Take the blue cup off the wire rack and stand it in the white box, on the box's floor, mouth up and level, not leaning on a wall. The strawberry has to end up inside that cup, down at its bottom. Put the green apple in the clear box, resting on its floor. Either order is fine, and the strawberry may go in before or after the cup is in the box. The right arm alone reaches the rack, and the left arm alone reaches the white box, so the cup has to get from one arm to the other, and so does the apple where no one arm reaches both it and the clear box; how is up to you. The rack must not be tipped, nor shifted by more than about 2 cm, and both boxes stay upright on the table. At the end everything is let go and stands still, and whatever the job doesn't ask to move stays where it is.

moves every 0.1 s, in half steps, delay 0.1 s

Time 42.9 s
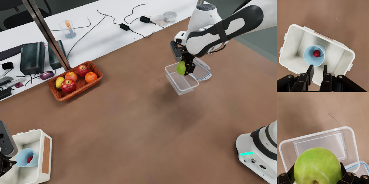C556 R562665396500600499481501598080e612528316 L381649273493599509564511424024e397526161

R500498496
R500498496
R500498496
R502498495
R500498496
R500498496
R501498497
R501498497
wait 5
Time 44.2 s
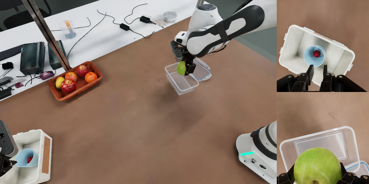C556 R562665396500600499481500598080e613527316 L381649273493599509564511424024e397526161

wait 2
R500510500
R500518500
R498542501
R498564501
R497590504
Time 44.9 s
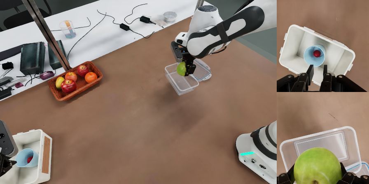C556 R562667395499600500481500598080e612528317 L381649273493599509564511424024e397526161

R498610508
R497610511
R498604513
R496584514
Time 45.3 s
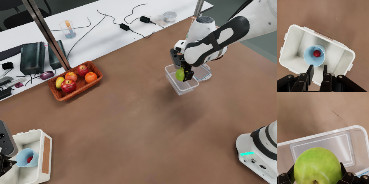C556 R563678394498600500481500598080e607531321 L381649273493599509564512424024e397526161

R494564514
R491548516
R489538517
R489532517
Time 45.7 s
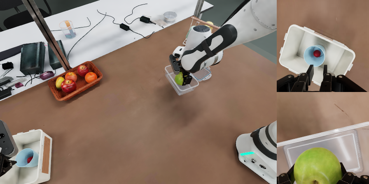C556 R563686394499600500482500598080e603534325 L381649273493599509564512424024e397526161

R491530516
R491526516
R491524516
R490522515
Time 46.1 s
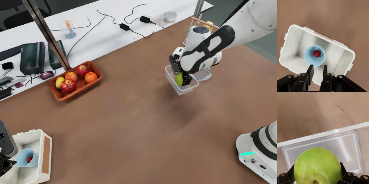C556 R563688394499600500482500598080e602535326 L381649273493599509564512424024e397526161

R490520515
R490520515
R491520514
R494516510
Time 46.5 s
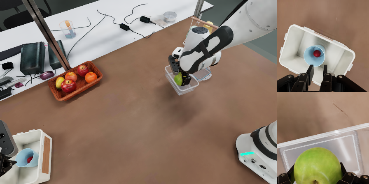C556 R562689395499600500481500598080e601536327 L381649273493599509564512424024e397526161

R500514504
R504514498
R506514494
R506514494
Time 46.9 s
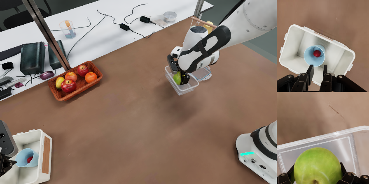C556 R561689397499600501481499598080e600537328 L381649273493599509564512424024e397526161

R506512494498500496514
R506510494498500496509
R506510494498500496509
R506508494498500496507
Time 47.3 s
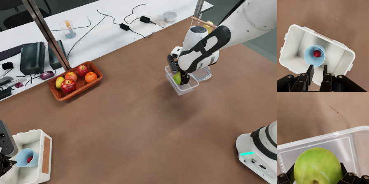C556 R561689397499600500481499598082e600537328 L381649273493599509564512424024e397526161

R504492495
R501474497
R501442497
R503414494
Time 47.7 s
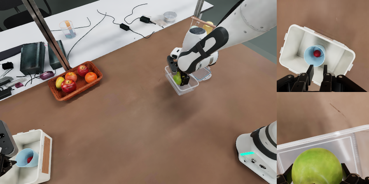C556 R561690397500600500481500598089e600537329 L381649273493599509564512424024e397526161

R506374490
R511342487
R517336484
R518344479
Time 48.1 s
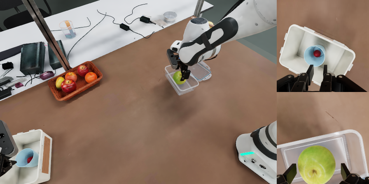C556 R560681399499600499480501598089e604534325 L381649273493599509564512424024e397526161

R519382476
R519416476502504495500
R520452478502504495500
R521476480501504493500
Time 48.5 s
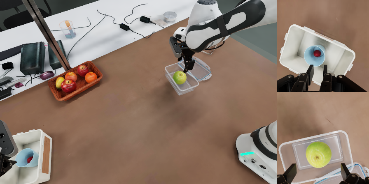C556 R559661399497600499480500598089e613527316 L381649273492599509564512424024e397526161

R521486480501502493500
R521486480501502493500
R520486482501502493500
R520486482501502493500
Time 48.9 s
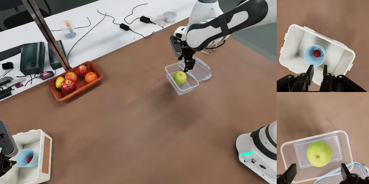C556 R560660398497600499481501598089e614527316 L381649273492599509564512424024e397526161

R516486483
R510486485
R507488487
R505492493
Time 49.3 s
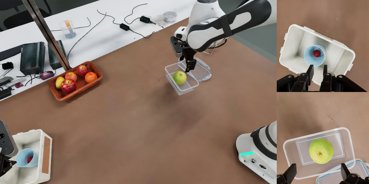C556 R561659397500600499481501598089e615526315 L381649273492599509564512424024e397526161

R504498498
hold
R499504503
R497504504
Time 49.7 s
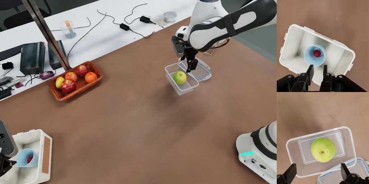C556 R562658395500600499482501598089e617526313 L381649273492599509564512424024e397526161

R498504505
R498504505
R498504505
R498504505
R498504505
R498504505
R498504505
R498504505
R498504505
R498504505
R498502505
R497500506
R497500506
R497500504
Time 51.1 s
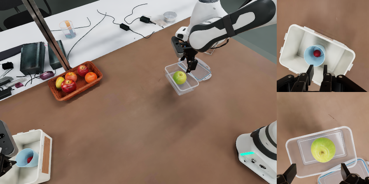C556 R562659396501600499482501598089e616526313 L381649273492599509564512424024e397526161

hold
hold
hold
hold
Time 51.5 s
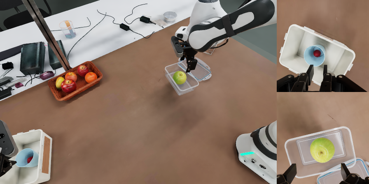C556 R562659396500600499482501598089e616526314 L381649273492599509564512424024e397526161

hold
hold
hold
hold
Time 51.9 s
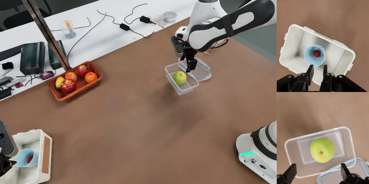C556 R562659396500600499482501598089e616526314 L381649273492599509564512424024e397526161

hold
hold
hold
hold
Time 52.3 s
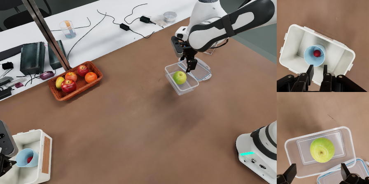C556 R562659396500600499482501598089e616526314 L381649273492599509564512424024e397526161

hold
hold
hold
hold
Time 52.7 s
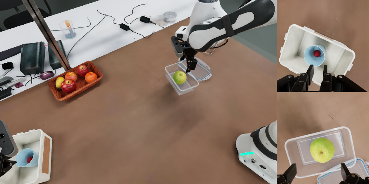C556 R562659396500600499482501598089e616526314 L381649273492599509564512424024e397526161

done
